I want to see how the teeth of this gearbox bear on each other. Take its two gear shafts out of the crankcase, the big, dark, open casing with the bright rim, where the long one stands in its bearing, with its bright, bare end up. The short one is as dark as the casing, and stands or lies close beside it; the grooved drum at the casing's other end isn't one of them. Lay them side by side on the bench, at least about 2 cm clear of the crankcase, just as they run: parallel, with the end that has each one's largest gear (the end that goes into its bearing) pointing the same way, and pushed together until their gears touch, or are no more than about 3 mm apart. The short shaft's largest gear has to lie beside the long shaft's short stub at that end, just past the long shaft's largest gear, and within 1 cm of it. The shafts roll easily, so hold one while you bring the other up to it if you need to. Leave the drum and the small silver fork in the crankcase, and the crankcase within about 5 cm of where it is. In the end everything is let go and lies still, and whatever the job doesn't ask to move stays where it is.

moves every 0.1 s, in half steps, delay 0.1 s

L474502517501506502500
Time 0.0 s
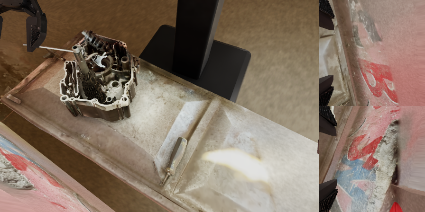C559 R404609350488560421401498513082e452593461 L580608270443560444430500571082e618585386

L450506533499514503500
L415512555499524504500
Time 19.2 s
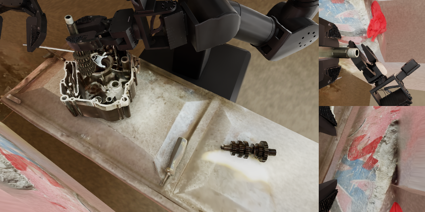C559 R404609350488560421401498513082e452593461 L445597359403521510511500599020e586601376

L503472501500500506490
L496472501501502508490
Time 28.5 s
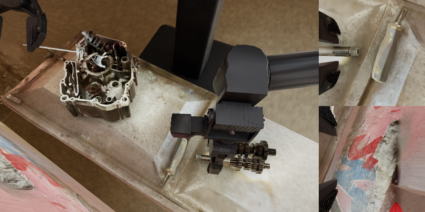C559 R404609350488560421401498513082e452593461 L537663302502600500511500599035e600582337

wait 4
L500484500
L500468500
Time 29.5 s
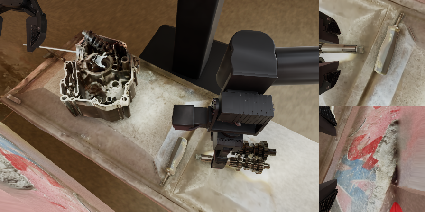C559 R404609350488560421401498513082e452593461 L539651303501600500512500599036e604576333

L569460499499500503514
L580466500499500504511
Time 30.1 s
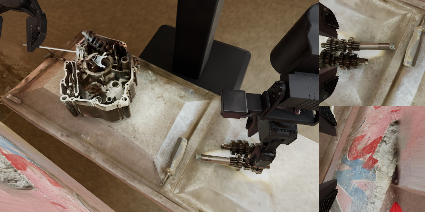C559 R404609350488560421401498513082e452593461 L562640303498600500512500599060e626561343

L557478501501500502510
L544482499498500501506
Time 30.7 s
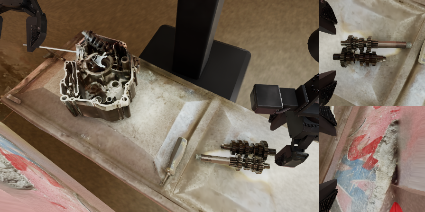C559 R404609350488560421401498513082e452593461 L571637303497600501511500599069e633553348

hold
hold
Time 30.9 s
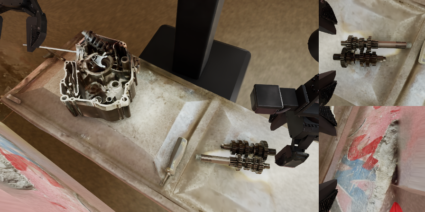C559 R404609350488560421401498513082e452593461 L571637303497600501511500599069e633553348

hold
hold
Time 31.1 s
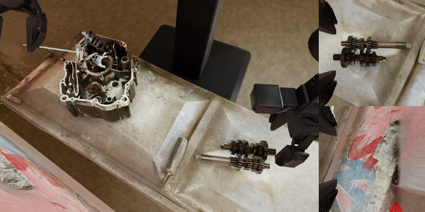C559 R404609350488560421401498513082e452593461 L571637303497600500512500599069e633553348

hold
hold
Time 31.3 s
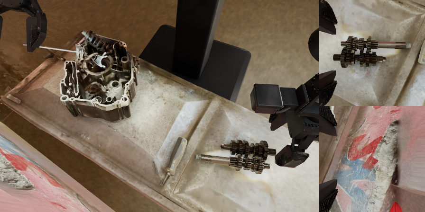C559 R404609350488560421401498513082e452593461 L571637303497600500512500599069e633553348

hold
hold
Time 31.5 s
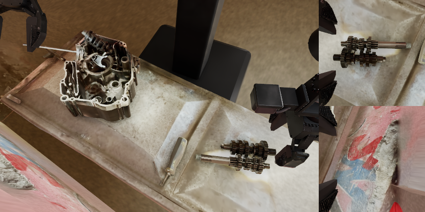C559 R404609350488560421401498513082e452593461 L571637303497600500512500599069e633552348

hold
hold
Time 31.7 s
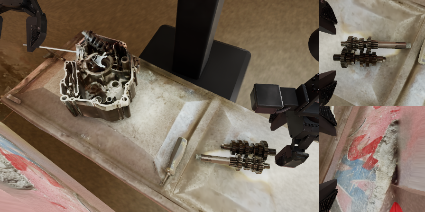C559 R404609350488560421401498513082e452593461 L571637303497600500512500599069e633552348

hold
hold
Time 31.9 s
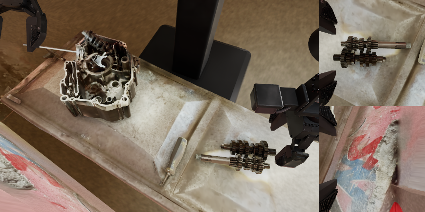C559 R404609350488560421401498513082e452593461 L571637303497600500512500599069e633552348

done
